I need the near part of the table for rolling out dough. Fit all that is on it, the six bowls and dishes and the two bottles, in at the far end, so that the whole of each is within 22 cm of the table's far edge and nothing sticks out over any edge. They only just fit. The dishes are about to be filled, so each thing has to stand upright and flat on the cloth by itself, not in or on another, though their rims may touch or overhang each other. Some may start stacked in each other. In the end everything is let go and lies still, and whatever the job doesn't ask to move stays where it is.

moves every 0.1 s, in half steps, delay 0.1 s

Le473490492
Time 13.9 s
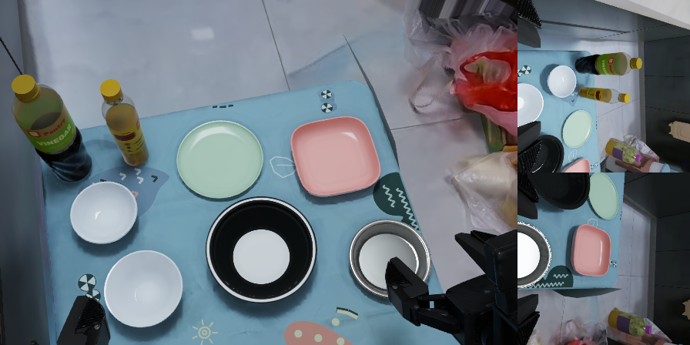C565 R555694319470559575594502535083e595644192 L448661295497559581600495507083e449647173

Le446478483
L499504498e437470479
L499506498e437466481
L501506496e438462484
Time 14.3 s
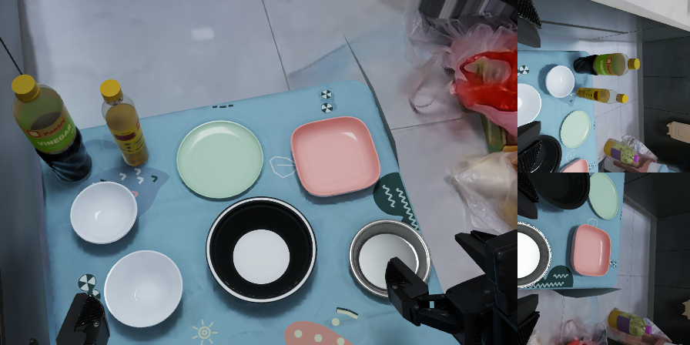C565 R555694319470559575594502535083e595644192 L447661295497558581600495507083e441643170

L503506495e440460486
L503506497e441458488
L503506497e440456492
L503508495
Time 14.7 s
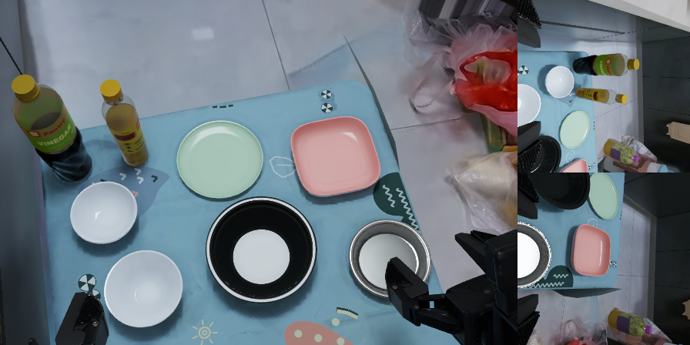C565 R555694319470559575594502535083e595644192 L447660295497558581600495507083e429636168

L503508495
L503504497
hold
hold
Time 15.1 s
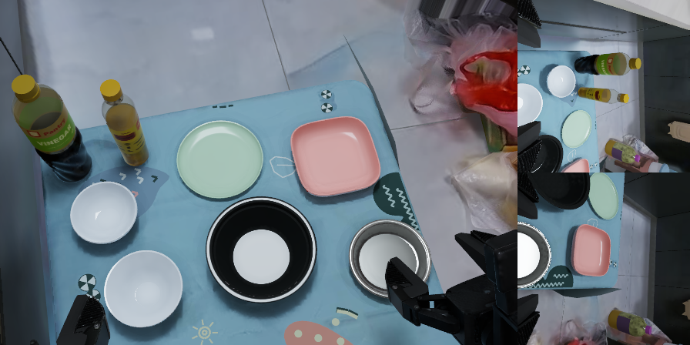C565 R555694319470559575594502535083e598645194 L448661295497559581600495507083e425634168

R493506511498488489493 L495508513
R487512520495476478493 L492514527
R481512528496470474486e572512595 L489516537
R479512528495470476489e569506600 L489514539501502502500
R483514527494470474485 L485516546
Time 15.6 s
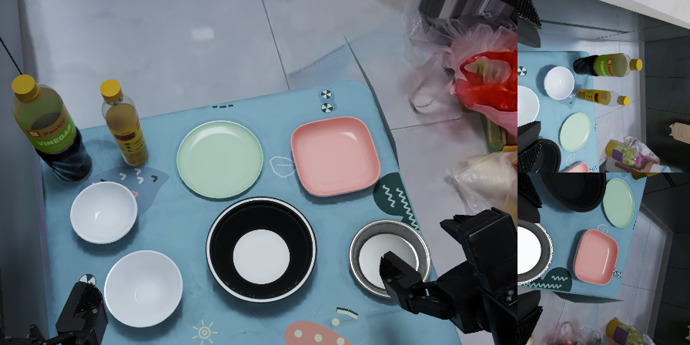C565 R552697323467567567584489552071e607646208 L446664301497559581600496507083e424635173

R481514528493468476489 L484520552501502502500
R481512528495468476486 L483522554
R483514527496470474490 L485522554502504500500
R482514526496470474486 L485522556
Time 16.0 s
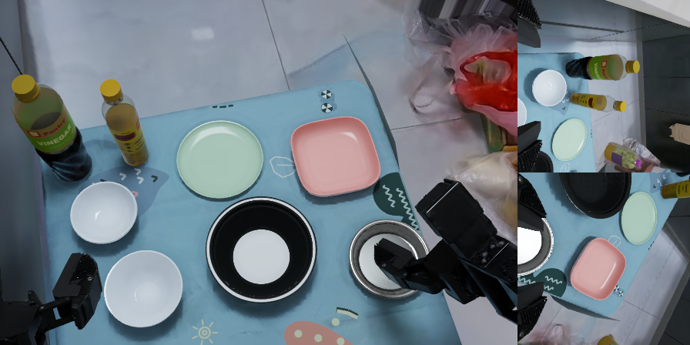C565 R549699328466575557570479568058e615645226 L443669310498559581600497505083e422637181

R481514528496470474490 L481522555
R483516527494470474486 L483520556501502502500
R483516527494470474489 L483520556
R485514529496470472485 L485522554
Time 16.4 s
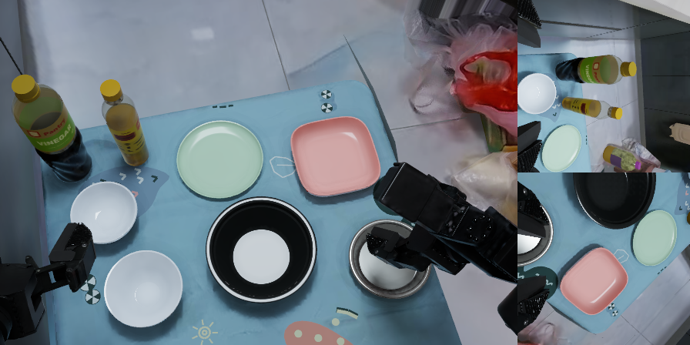C565 R546703332469583547549472582043e617640246 L439673320498558581600498504083e421638189

R485514527496470472490 L485520554500502502500
R486516525494470474491 L487520556
R487516528494470474495 L484520558501502502500
R489514530496470472500 L485522556
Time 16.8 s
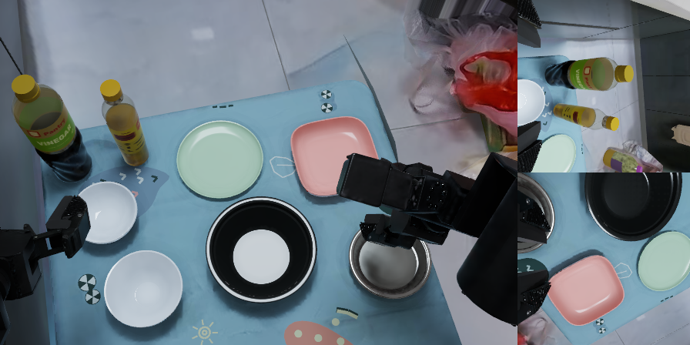C565 R542706338477590536522469593030e615632265 L435679332498558581600499503083e420639200

R489514530498470475500 L486522552502502500500
R492508519497482485500 L492510533
R494508517497486485500 L493508529
R492510517498482483500 L495510532
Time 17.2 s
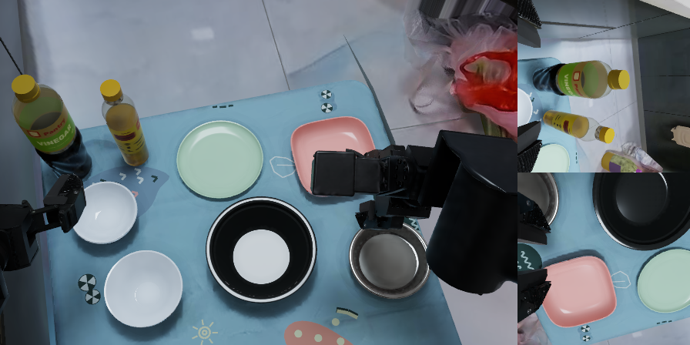C565 R541709342484594530503470595029e610626276 L432682340499558582600499502083e421640206

R492508519498482483500 L493512531502502500500
R499506512498490489500 L497506520
R498504510500492492500 L498506516
R498504508498490491500 L500504516
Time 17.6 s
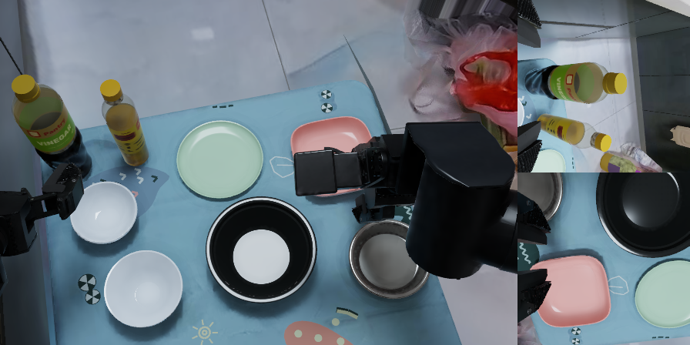C565 R539710344490595528492471595029e605624281 L431684344499557582600500501083e421640210

R494504509497490493500 L498504516
R497502512499492494500 L499504514
R498504508499492494500 L499504514500502502500
R496504507499492494500 L499504514
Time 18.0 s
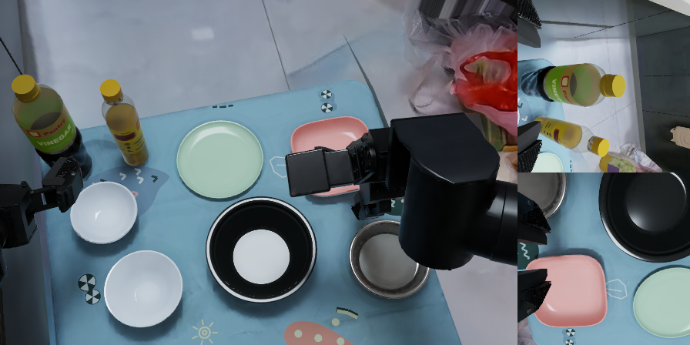C565 R538711346492596526484473595029e603622283 L430685347499557582600500501083e422640212

R496504507500492492500 L499502514
R499502506499496494500 L502502511
L503500505
hold
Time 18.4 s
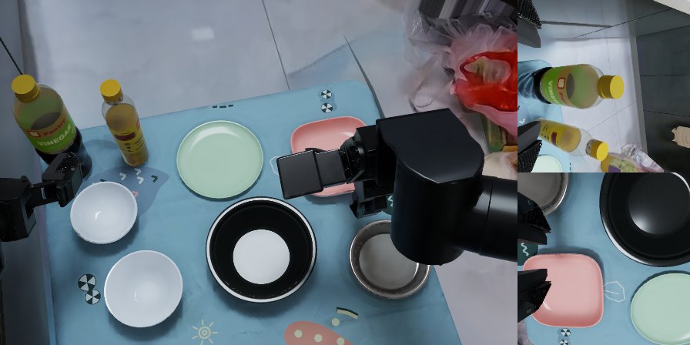C565 R538711347495597526480474594029e601621285 L429686348499558582600500500083e422639214

hold
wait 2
R497524505
R495546511
R501556506
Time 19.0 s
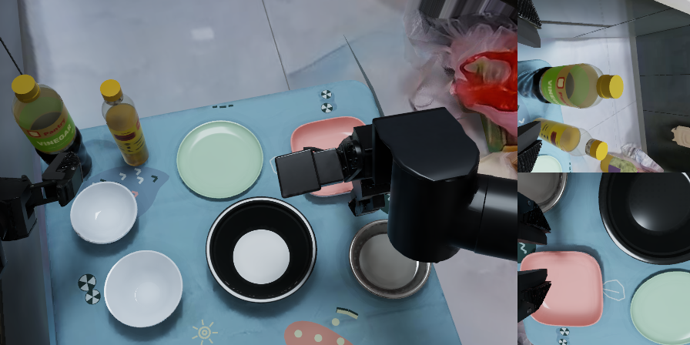C565 R537715348495596526479474594029e598623284 L430686348500557582600500500083e422639214

R503554505
R501542504
R501534502
R502518500500500502471
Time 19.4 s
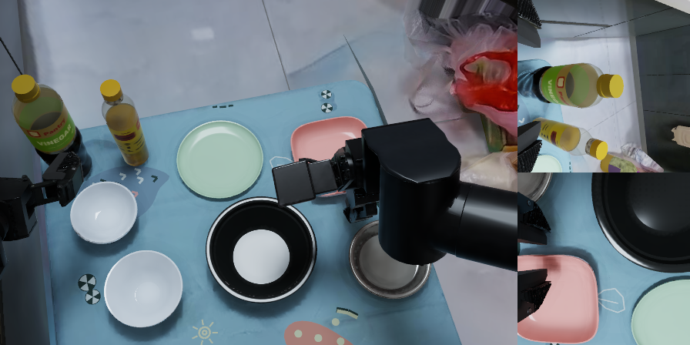C565 R537723349495597526480474594029e595626283 L430686348500557582600500500083e422639214

R500506498500500502471
R502500500500500500480
hold
hold
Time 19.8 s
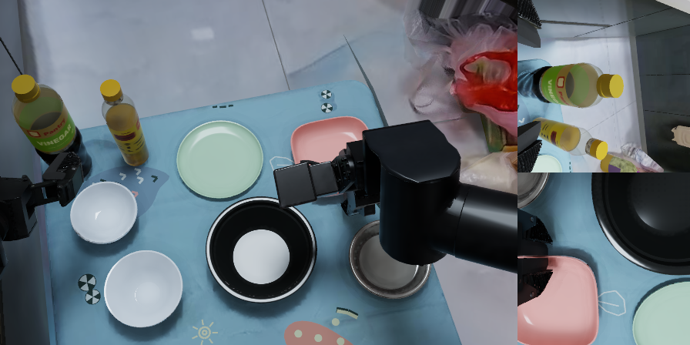C565 R537724349495597525480474594003e595626283 L430686348500557582600500500083e422639214

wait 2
R500490500
R500480500
R498464501
R498452501
R495468503
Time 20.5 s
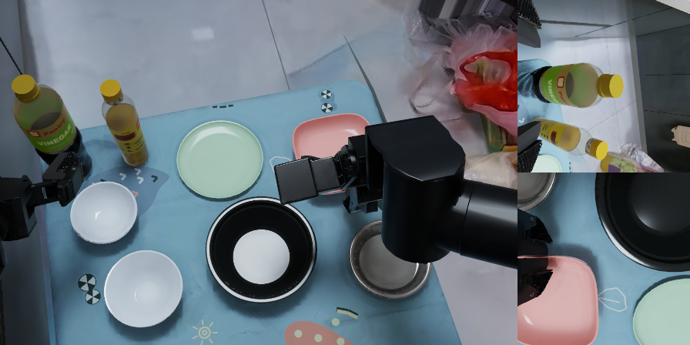C565 R537719349495597525480475595003e596625284 L430686349500557582600500500083e422639214

R495488503
hold
hold
R502500519
R505500540
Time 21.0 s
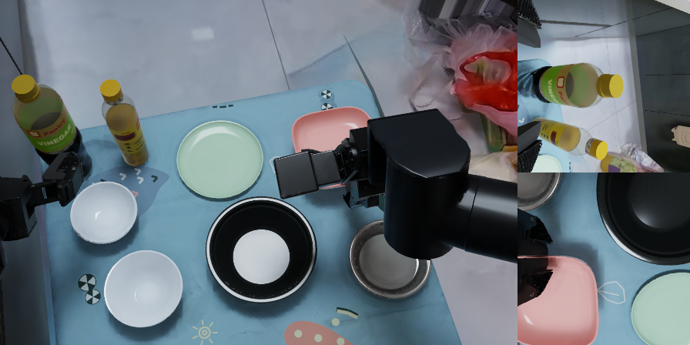C565 R537717350495597525479474594003e596623285 L430686349500557582600500500083e422639214

R512502562
R511502566500500502498
R511500548
R511504540
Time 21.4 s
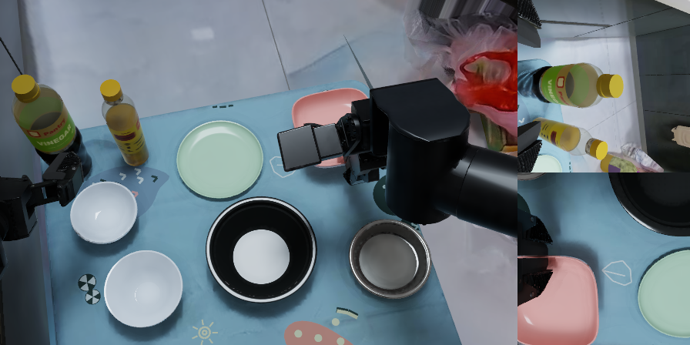C565 R539718361494597525479474594003e592622287 L430686349500557582600500500083e422639214

R504508534
R505508532
R505504524
R505508515
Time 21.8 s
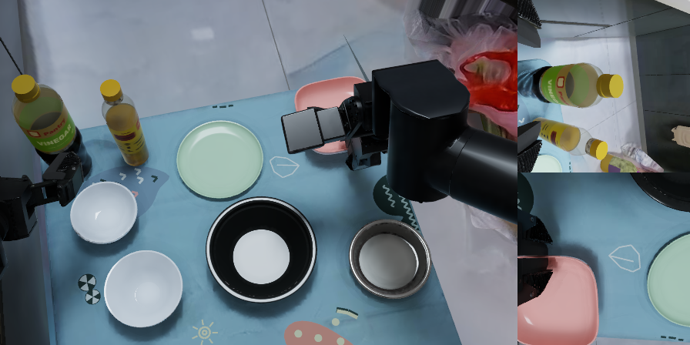C565 R539720365494597525478475594003e588621288 L430686349500557582600500500083e422639214

R501510513
R501512513
R501510513
R502506509
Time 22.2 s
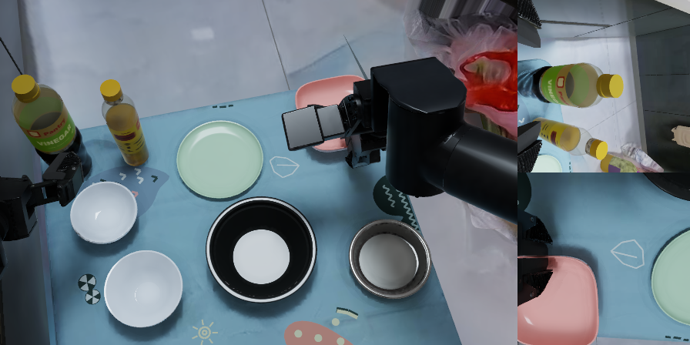C565 R539722367494597525478475594003e585622288 L430686349500557582600500500083e422639214

R503506505
R499510504
R498510501
R500508500
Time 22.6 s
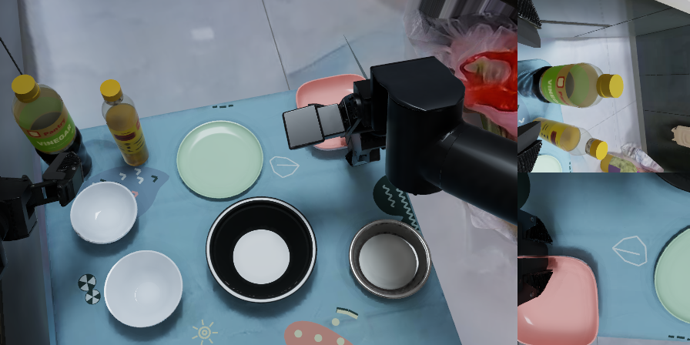C565 R540723369494597525479474594003e583622288 L430686349500557582600500500083e422639214

R500504498
hold
hold
hold
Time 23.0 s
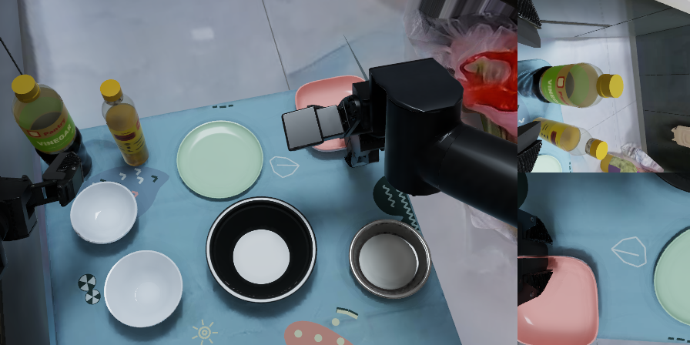C565 R539724368494597525479474594003e583622288 L430686349500557582600500500083e422639215

hold
L501510529
L503522556
L504516546
L502514544
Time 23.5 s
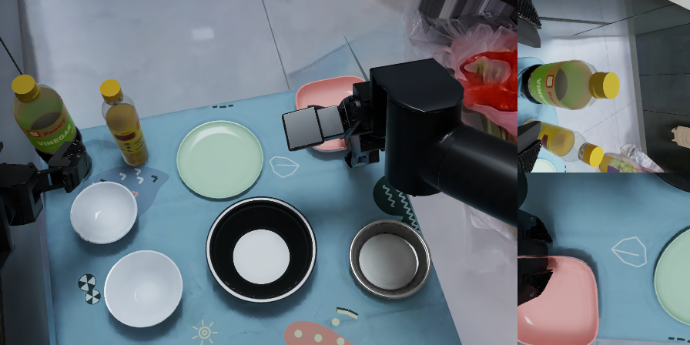C565 R540724368494597525479474594003e583622288 L430688355500557582600500500083e425639220

L498518555
L501518549
L499512539
R500500500498500500518 L497506520500500500460
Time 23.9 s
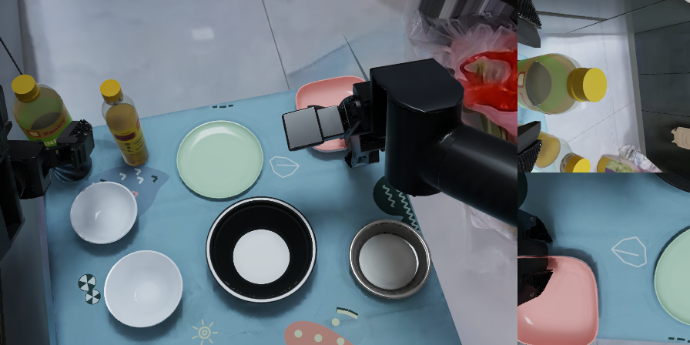C565 R540724368494597525479474594003e583622288 L430692364500557582600500500083e428639229

R500500500498500500518 L501502506500500500460
R500500502500500500515 L498500500500500500460
R500498502500500500507 L499502498500500500460
L499502498500500500460
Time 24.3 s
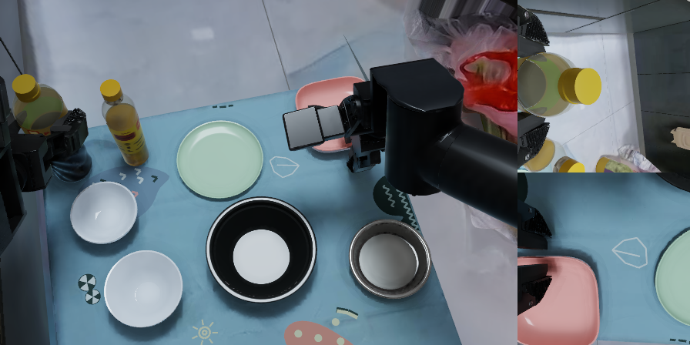C565 R540724368494597524479475595018e583622288 L430692366500557582600500500056e429638231

L499502498500500500460
L499502498500500500460
L500502498
R500486500 L500488498
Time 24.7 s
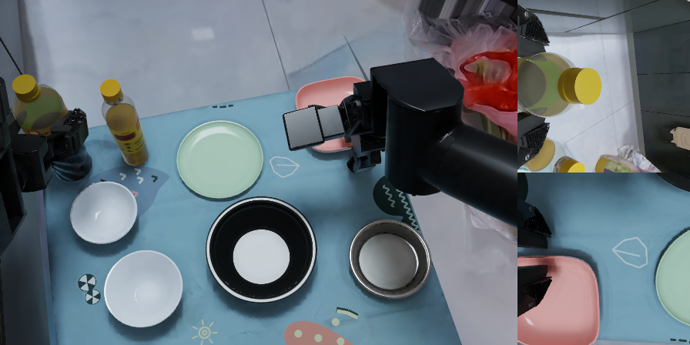C565 R540724368494597524479475595020e583622288 L430692366500557582600500500056e429638231

R500476498 L498474500
R499456498 L496448501
R497440495 L492424506
R497432497 L494414509
